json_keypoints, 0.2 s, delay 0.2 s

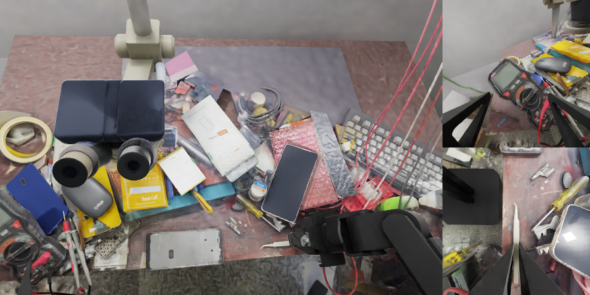R 376 -317 15, 0 44 -90, 100 0 0, 8. L 378 236 124, 94 1 -33, -11 -94 -33, 99. Camera 353 -79 634, 38 -13 -91, -9 -99 11
{"right": {"points": [375.5, -369.7, 122.7, 361.4, -317.1, 14.9, 389.8, -317.2, 14.8]}, "left": {"points": [264.7, 235.6, 163.4, 371.6, 180.5, 104.2, 384.4, 292.4, 143.5]}}

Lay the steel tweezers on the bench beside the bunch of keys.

{"right": {"points": [374.5, -368.9, 122.0, 353.0, -317.2, 13.7, 396.4, -317.4, 13.6]}}
